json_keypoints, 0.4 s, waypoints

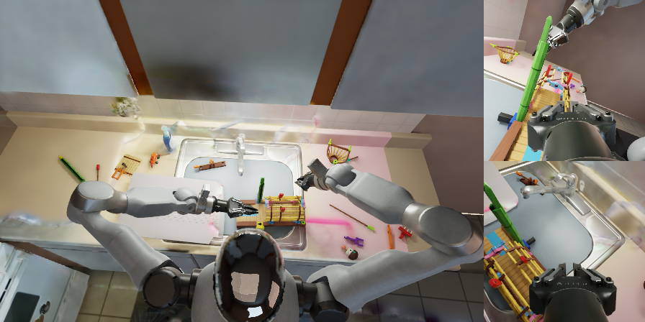R 475 -197 157, 40 32 -86, 77 -63 12, 14. L 340 -28 126, 1 -97 -24, -92 -10 37, 13. Camera -95 11 1228, 52 3 -85, 6 -100 1
{"right": {"points": [426.9, -235.8, 260.2, 462.1, -186.2, 155.3, 488.4, -207.7, 159.6]}, "left": {"points": [338.6, 88.0, 155.6, 324.6, -30.1, 132.4, 355.2, -26.6, 120.2]}}

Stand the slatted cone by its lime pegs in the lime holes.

{"right": {"points": [426.0, -265.6, 230.4, 488.2, -218.4, 137.6, 507.7, -245.8, 143.0]}, "left": {"points": [338.6, 88.0, 155.7, 324.1, -30.1, 132.6, 355.5, -26.6, 120.1]}}
